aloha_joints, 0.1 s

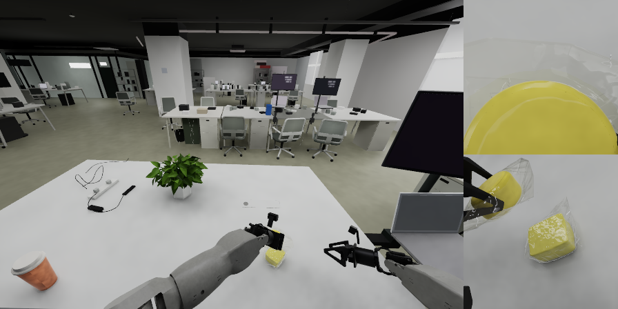R joints -10 -62 32 83 -72 -18 40, 582 -362 207, 52 76 -39, 55 -65 -52, 90. L joints 42 16 -66 -74 68 37 -16, 661 -151 161, 46 -52 -72, -57 -79 20, 72. Torso joints -187. Base. Camera 147 59 871, 89 0 -45, 0 -100 1
[0.739, 0.272, -1.152, -1.287, 1.183, 0.645, -0.287, 0.80, -0.177, -1.083, 0.557, 1.447, -1.258, -0.321, 0.696, 1.00, -0.187, 0.000, 0.000, 0.000]

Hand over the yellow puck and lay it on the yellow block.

[0.780, 0.256, -1.226, -1.270, 1.103, 0.647, -0.256, 0.34, -0.177, -1.083, 0.557, 1.447, -1.258, -0.321, 0.696, 1.00, -0.187, 0.000, 0.000, 0.000]
